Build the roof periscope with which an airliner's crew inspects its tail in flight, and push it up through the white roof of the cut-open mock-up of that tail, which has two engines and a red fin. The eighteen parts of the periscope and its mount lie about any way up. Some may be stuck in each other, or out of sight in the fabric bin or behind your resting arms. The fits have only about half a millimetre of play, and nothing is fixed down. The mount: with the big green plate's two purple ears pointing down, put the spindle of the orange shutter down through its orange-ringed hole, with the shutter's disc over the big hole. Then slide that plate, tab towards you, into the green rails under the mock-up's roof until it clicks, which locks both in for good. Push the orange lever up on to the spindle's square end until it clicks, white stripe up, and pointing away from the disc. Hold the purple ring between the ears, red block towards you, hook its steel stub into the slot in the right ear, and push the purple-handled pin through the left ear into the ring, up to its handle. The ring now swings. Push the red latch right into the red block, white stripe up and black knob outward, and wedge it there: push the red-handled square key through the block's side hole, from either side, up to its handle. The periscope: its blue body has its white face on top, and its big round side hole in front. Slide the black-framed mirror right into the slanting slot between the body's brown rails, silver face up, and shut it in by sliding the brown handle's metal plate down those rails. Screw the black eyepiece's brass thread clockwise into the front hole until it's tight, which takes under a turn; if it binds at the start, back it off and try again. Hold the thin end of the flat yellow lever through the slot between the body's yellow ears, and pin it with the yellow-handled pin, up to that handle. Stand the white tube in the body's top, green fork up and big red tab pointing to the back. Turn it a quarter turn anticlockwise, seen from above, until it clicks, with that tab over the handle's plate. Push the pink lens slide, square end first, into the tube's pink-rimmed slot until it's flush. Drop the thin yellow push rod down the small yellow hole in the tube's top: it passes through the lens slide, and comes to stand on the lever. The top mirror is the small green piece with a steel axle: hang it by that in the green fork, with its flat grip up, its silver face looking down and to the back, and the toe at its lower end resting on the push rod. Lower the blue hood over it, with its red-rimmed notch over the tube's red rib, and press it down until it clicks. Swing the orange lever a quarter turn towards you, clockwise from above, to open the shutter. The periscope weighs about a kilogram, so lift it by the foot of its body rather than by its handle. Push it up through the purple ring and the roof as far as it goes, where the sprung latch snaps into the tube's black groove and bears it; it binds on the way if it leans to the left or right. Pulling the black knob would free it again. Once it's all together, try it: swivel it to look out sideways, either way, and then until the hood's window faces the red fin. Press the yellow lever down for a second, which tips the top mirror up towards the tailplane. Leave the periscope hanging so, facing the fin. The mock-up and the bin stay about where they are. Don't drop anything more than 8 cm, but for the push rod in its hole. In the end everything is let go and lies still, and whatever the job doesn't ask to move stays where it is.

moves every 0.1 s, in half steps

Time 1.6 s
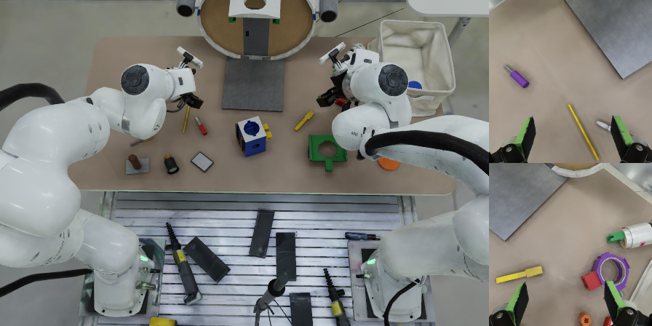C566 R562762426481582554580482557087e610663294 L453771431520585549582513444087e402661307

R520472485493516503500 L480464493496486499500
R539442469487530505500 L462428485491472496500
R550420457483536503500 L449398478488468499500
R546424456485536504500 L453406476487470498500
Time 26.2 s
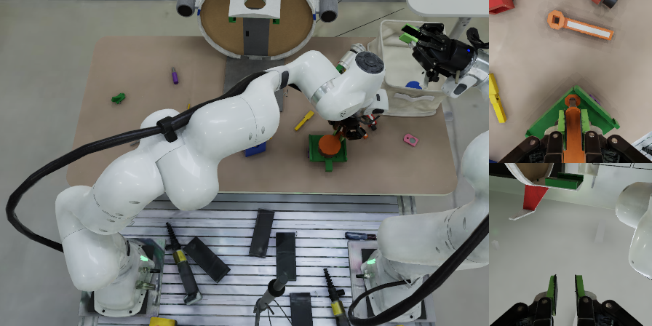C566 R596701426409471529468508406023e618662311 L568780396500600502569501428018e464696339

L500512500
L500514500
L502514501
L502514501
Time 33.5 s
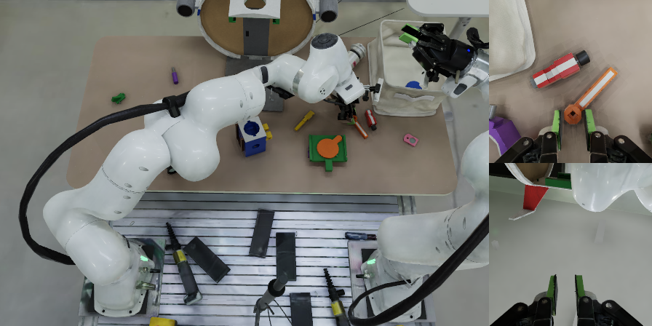C566 R596701426409471529468508406023e618662311 L584792418540591488471501404029e461711359

L502500501500500500472
L502500501500500500481
L502500501500500500481
L500500500500500500481
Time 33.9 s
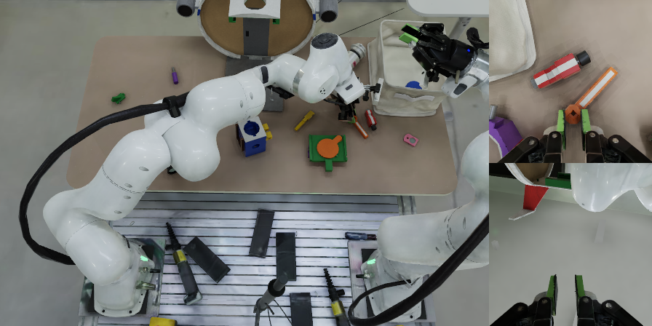C566 R596701426409471529468508406023e618663312 L584792418540591488471501404020e461711359

hold
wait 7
R504522518504490491517 L497476498
R506546536508480481517 L494454498500496500490
R507550542508480481514 L491450499
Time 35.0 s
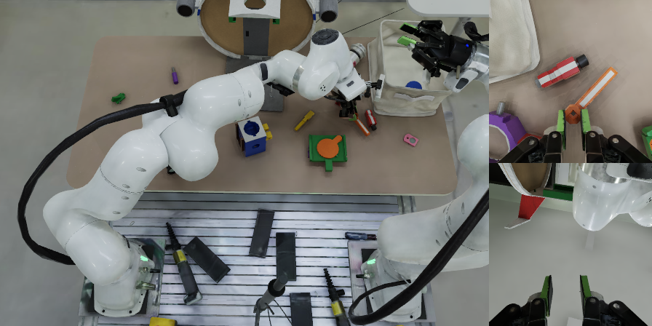C566 R597706431405478520476513404037e619664321 L584786418541591489472501404020e460708358

R503544534507482483505 L470460498498490503490
R503536524507482480500 L453468496498482503490
R505536528507482480500 L447462494499482504490
R500540524506482485500 L444462489499480504490
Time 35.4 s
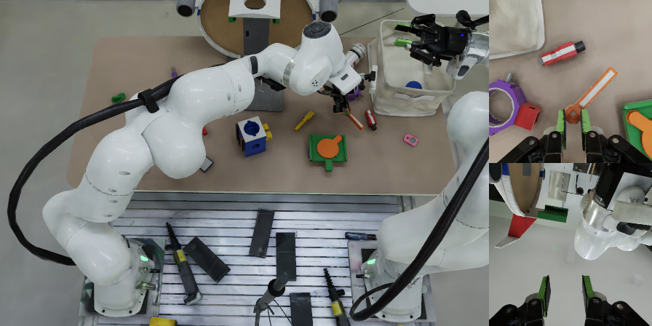C566 R597715437401490507491519402040e620669337 L575778418539592493484499401020e454696354

R495536514506482485500 L443470491498476503490
R495530511507480480500 L436470494499476504490
R497518510504488488500 L459478493500486503490
R493520503505488489500 L460480494500486503490
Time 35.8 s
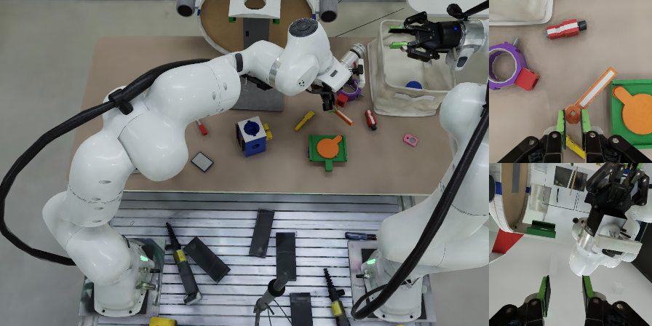C566 R596721439400500496504523403040e620673345 L564772417537593497498498400020e446685348

R491522496506486487500 L452482495498478503490
R485526497507480480500 L431468493499474504490
R482526497507478480500 L431462490499474504490
R484524488508478481500 L437472489499474504490
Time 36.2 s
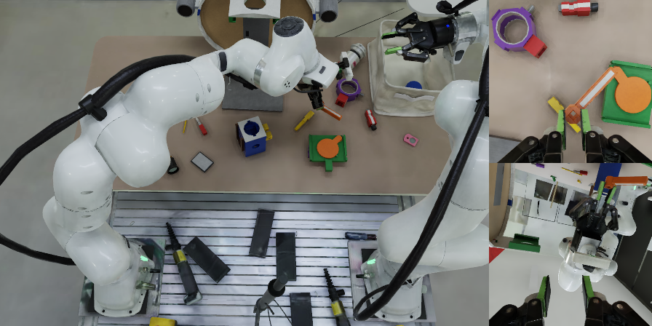C566 R593725438402511485518526405040e620675348 L553766416534594502514497401020e440677343

R485520487507480483500 L439478493499476504490
R483520486508482481500 L439474493500476503490
R482522484511482481500 L435474491500474503490
R483520486510482483500 L440478491500476503490
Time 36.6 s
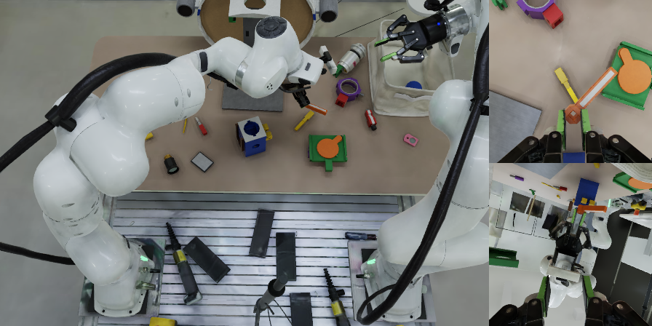C566 R590730434408526471536528411040e617675350 L538761414531595508535497406020e430670335

R484518484508482481500 L439478493500474503490
R484520484511482481500 L439476493499472502490
R484518484511484481500 L441480493500476503490
R482518480511486481500 L440478491502476501490
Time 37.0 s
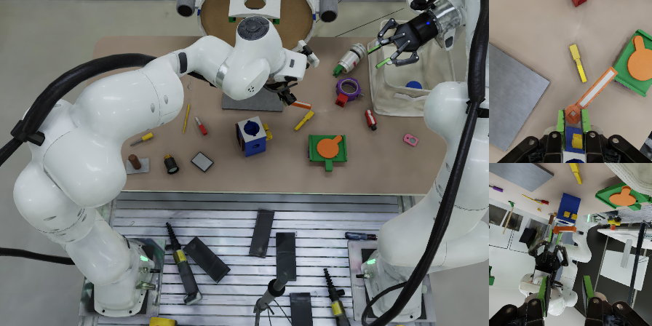C566 R586734431417540462551528419040e615674349 L526756413527595513552497415020e422665328

R485518480514484480500 L439480493500472503490
R485518480513486482500 L441480493500476500490
R483518478513484482500 L441480493500476500490
R486522475516484482500 L439482493500474500490
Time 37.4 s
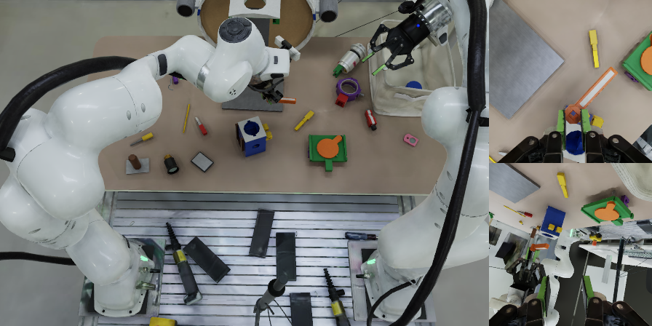C566 R584738427428554457564528428040e612672345 L513752412524596517568496427020e414663321

R486518478514486483500 L443484494500476503490
R484520474514486483500 L441482493500476503490
R489524470516484482500 L439482493502472501490
R487524474514484483500 L443484494502476501490
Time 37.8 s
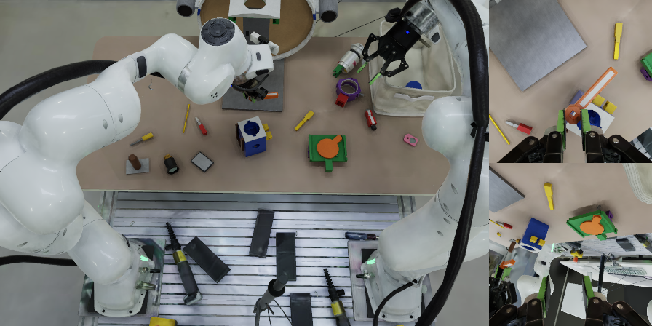C566 R581742421441567456575526439040e610668338 L501748411519596522581497441020e406661314

R485522470516484484500 L441484490500476500490
R490530466517484483500 L440486491500472500490
R488528469516486484500 L445486495502476501490
R486526465516484484500 L443484491503476500490
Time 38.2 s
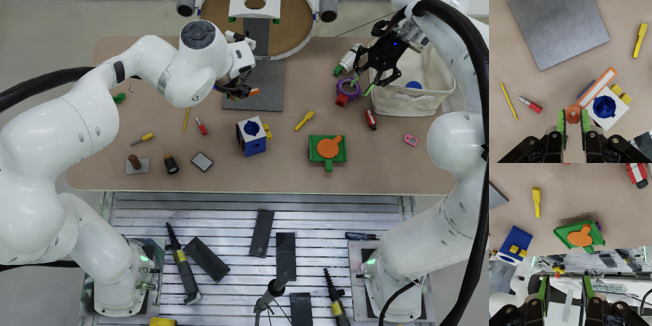C566 R578747415454578457584523451040e609665329 L489744410515596525591497458020e399661306

R489532463519482484500 L441488493501472498490
R488530465518486486500 L442490495501478498490
R485528460518486486500 L444488492501478498490
R489534457518484486500 L441490493501472498490
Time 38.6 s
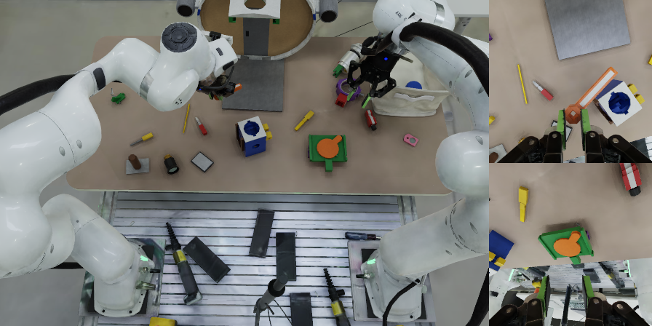C566 R576752409465586462590519461040e609663320 L479742409512595527596495473020e395662300

R483532461516486487500 L446492493502476501490
R481532457521488488500 L445490491501476498490
R486534454524486487500 L443492494501472498490
R482534453521488488500 L443492497503478500490
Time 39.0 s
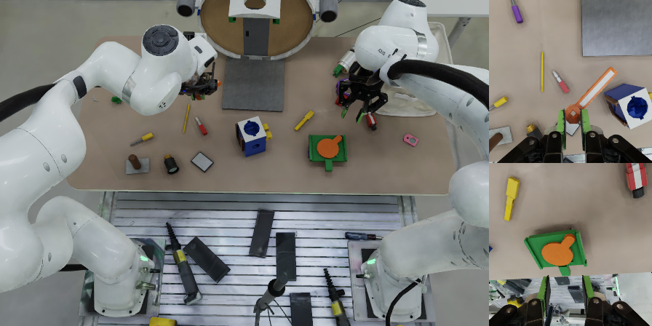C566 R573759400478593471596515475040e611662308 L466741408507595530600494493020e391664292

R478532452520490490500 L449492493503478500490
R481532454521488488500 L449492493501474498490
R477536449523488489500 L443492497501476498490
R476534448524490490500 L471494496501488498490
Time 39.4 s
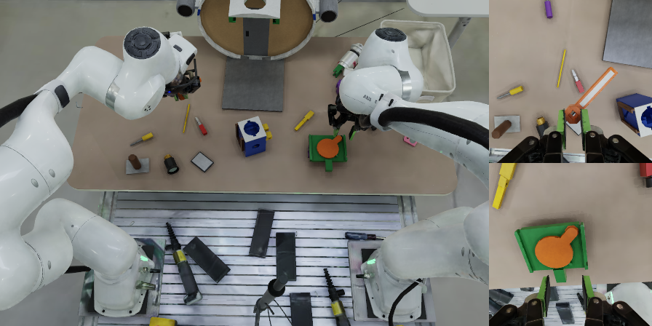C566 R568767389489598485599509486040e615663293 L454739407503595532599493511020e389667284

R479532451523490492500 L495500497
R477534449521492491500 L506502499
R484522467513496495500
R489516477512496496500
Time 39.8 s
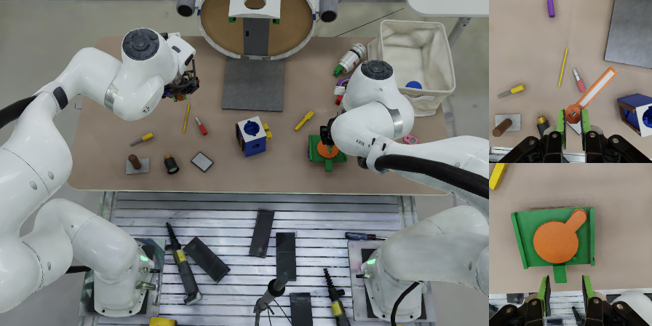C566 R564772381495600497600505492040e618666281 L454739406503595532599493512020e389667283

R488514479511494495500
R485518472513494495500
R491512479510498497500
R495508487507498497500
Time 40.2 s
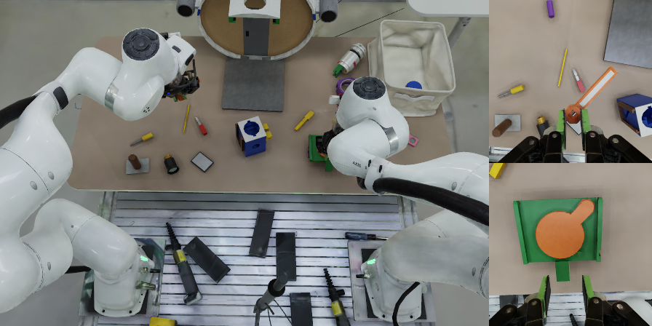C566 R562775376498600503600502495040e619668277 L454739406503595532599493511020e389667283

R492508487506498499500
R492508487507498497500
R495508487506498499500
R494506488506498499500
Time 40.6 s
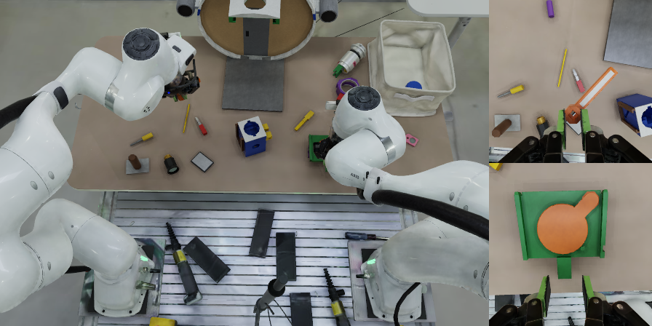C566 R561776374500600507600500497040e620669275 L454739406503595532599493511020e389667283

R494506491506498499500
R496504492
hold
hold
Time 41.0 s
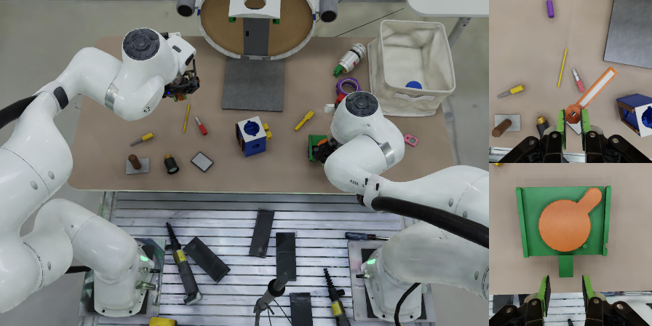C566 R560777373501600508600500498040e620669274 L454739406503595532599493511020e389667283

hold
R500514503
R499528504
R499534504502502501500
R498520506
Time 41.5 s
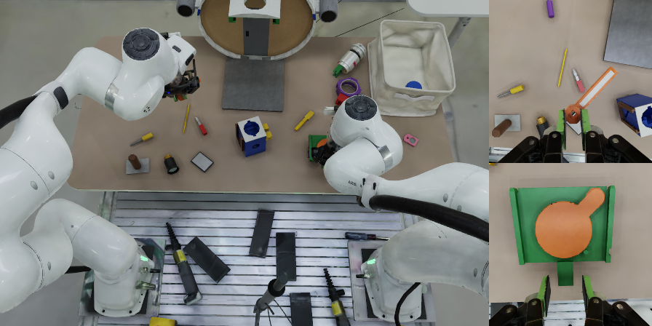C566 R560782374500600509600500497040e619668276 L454739407503595532599493511020e389667283

R500512503
R500514503
R499518502
R498514503
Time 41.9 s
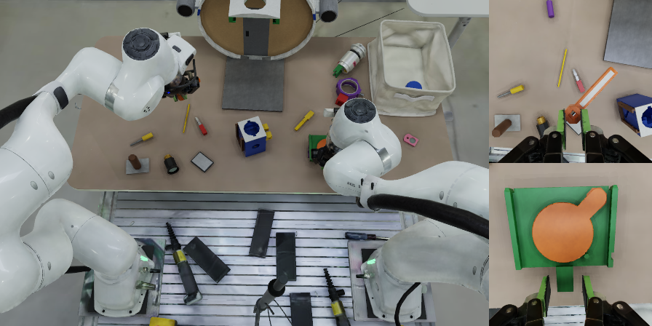C566 R560784374500600509600500497040e618667278 L454739407503595532599493511020e389667283

R499512502
R500514503
R499516502
R498510503
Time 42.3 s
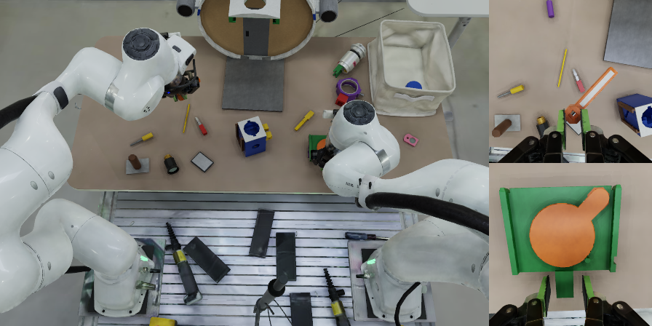C566 R560787374500600509600500497040e617667279 L454739407503595532599493511020e389667283

hold
hold
hold
R500500500500500500460
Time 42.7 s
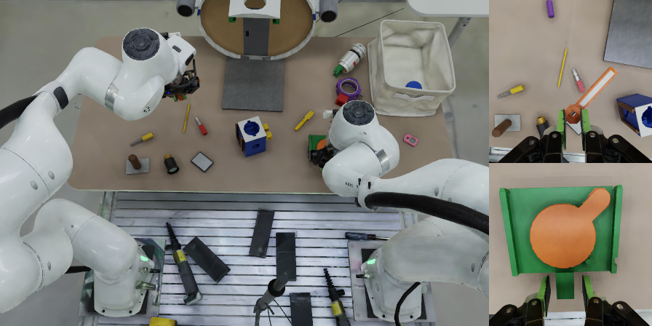C566 R560787374500600509600500497038e617667280 L454739407503595532599493511020e389667283

R500500500500500500460
R500500500500500500463
R500500500500500500473
R500500500500500500479
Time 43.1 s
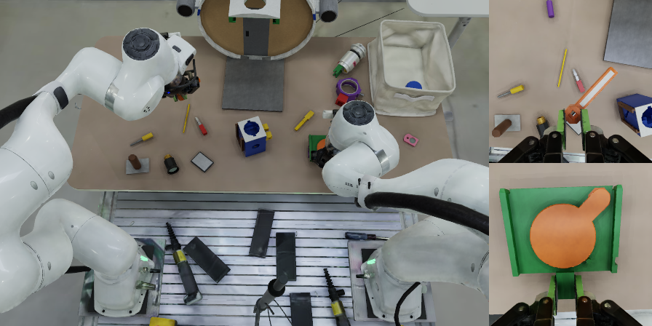C566 R560787374500600509600500497021e617667279 L454739407503595532599493511020e389667283

R500500500500500500479
R500500500500500500479
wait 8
R500470500
R500442500
R493418503
R489422505
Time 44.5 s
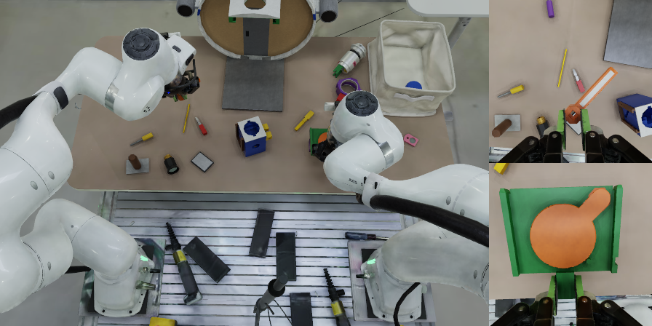C566 R559776375500600510600500497021e619669274 L454739407503595532599493511020e389667283

R471416516
R461400527
R454392531498502499490
R454398531
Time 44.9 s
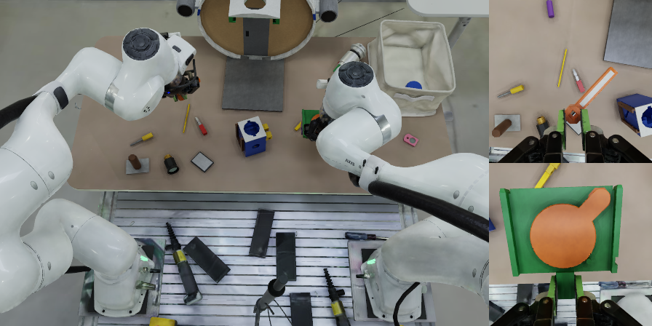C566 R552758379499600510600501497021e618668275 L454739407503595532599493511020e389667283

R451404534
R448402534
R443404538500504497490
R439408540
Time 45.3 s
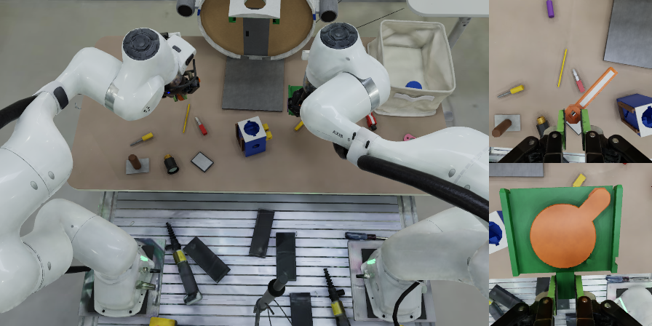C566 R539736387500600509600501496021e612665285 L454739407503595532599493511020e389667283

R435412542
R436416545
R431422549498504499490
R425426550
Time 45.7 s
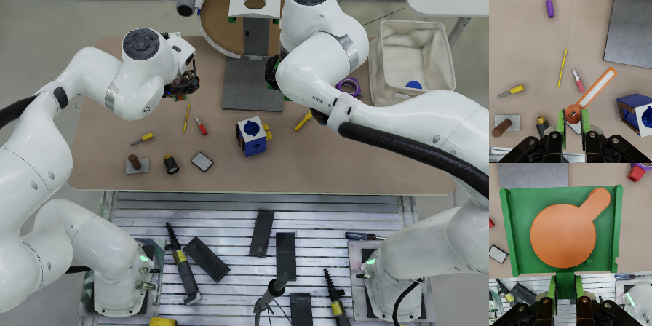C566 R524720396499600509600501494021e604662300 L454739407503595532599493511020e389667283

R433446546
R442460540
R448472534502504497490
R465478524
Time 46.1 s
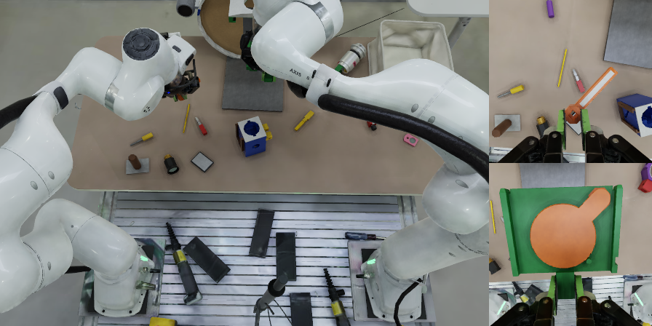C566 R512713404500600508600501493021e597663315 L454739407503595532599493511020e389667283

R465486524
R465492529
R458492534
R467494528
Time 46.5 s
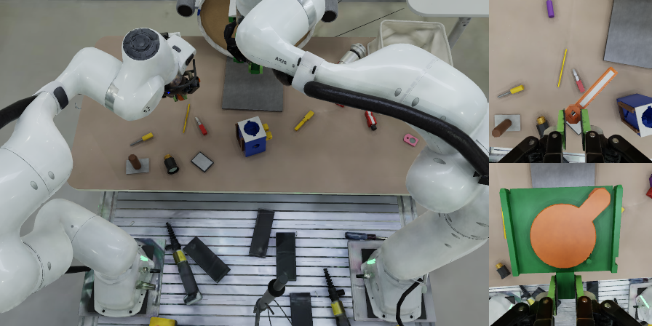C566 R504713410500600508600500493021e592666325 L454739407503595532599493511020e389667283

R479490519
R490492515
R497496518
R502496521
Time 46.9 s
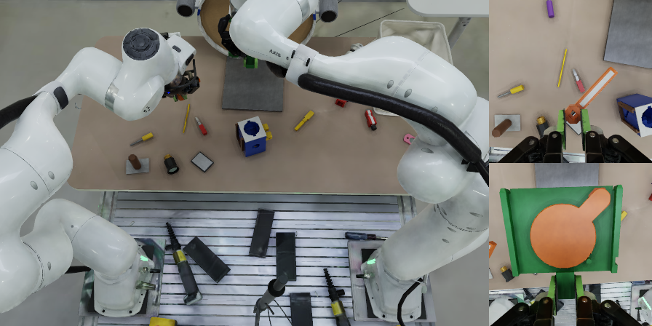C566 R502712413500600508600500493021e589668329 L454739407503595532599493511020e389667283

R502496518
R501496516
R501496516
R501496516
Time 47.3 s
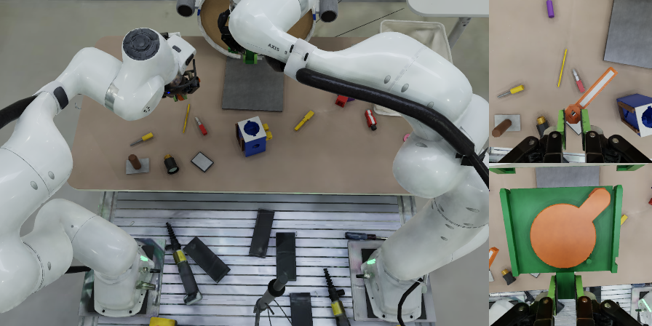C566 R502712416500600508600500493021e588669332 L454739407503595532599493511020e389667283

R501496508
R502498504
R503496500
R503496500
R503496500
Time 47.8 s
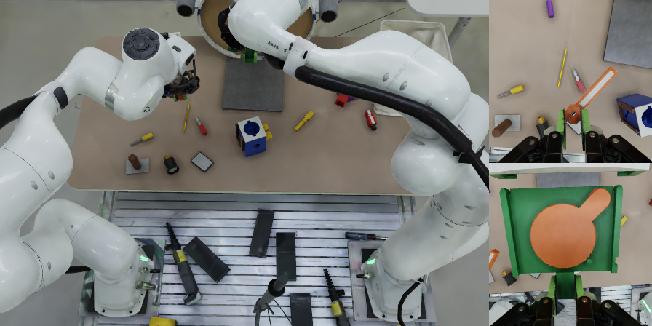C566 R502712417500600508600500493021e588669333 L454739407503595532599493511020e389667283

R503496500
hold
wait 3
R502500504
R504500508
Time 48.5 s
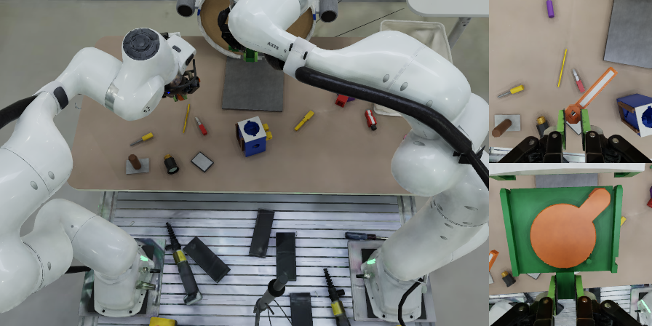C566 R502711418501600509600500492021e588669333 L454739407503595532599493511020e389667283

R506500509
R503500510
R501500508
R500500510
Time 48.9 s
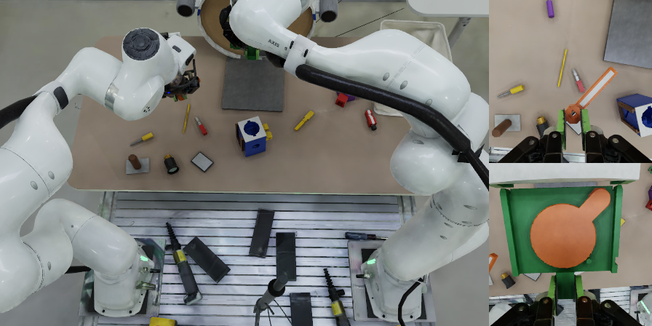C566 R503711419501600509600500492021e588669333 L454739407503595532599493511020e389667283

R501500513
R501500513
R501500516
R501500516
